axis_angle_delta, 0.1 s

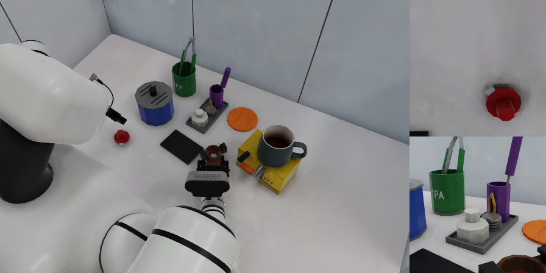R 392 -54 18, 83 45 -33, 48 -88 0, 47. L 334 229 100, 42 -5 -91, 14 99 0, 37. Camera -61 -293 835, 51 30 -81, 51 -86 0

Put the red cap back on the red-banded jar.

right position: 0.0 0.0 0.0; rotation: 0.41 0.01 -0.91 0.1; gripper: 0.1
left position: -0.6 0.1 -0.4; rotation: -0.45 0.89 -0.08 0.3; gripper: 3.6
